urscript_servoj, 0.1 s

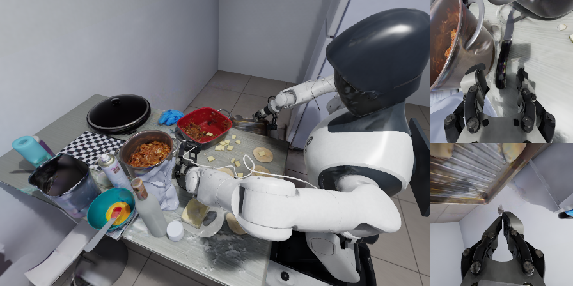R joints -28 10 10 -118 -138 -33 -4, 395 -458 223, 61 -5 -79, 52 78 35, 2. L joints 144 60 -120 -89 3 2 12, 603 122 332, 66 -55 -52, -75 -46 -46, 52. Camera 265 591 1045, 25 -65 -71, -93 -36 0
servoj([-0.4852, 0.1803, 0.1823, -2.0681, -2.4023, -0.5807, -0.0736]) # right
rq_move(251) # right
servoj([2.5195, 1.0524, -2.0922, -1.5584, 0.0547, 0.0346, 0.2078]) # left
rq_move(144) # left

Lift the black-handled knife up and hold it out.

servoj([-0.4952, 0.1697, 0.1740, -2.0597, -2.4180, -0.5762, -0.0674]) # right
rq_move(255) # right
servoj([2.5415, 1.0596, -2.1014, -1.5459, 0.0516, 0.0452, 0.2236]) # left
rq_move(147) # left
